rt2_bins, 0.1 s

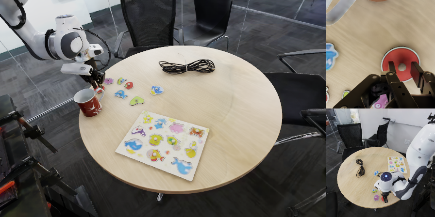R 512 304 22, -1 -1 -100, -58 82 0, 30. Camera 341 -493 589, 39 56 -73, 75 -65 -9

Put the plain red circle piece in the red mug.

0 128 128 128 128 128 128 168
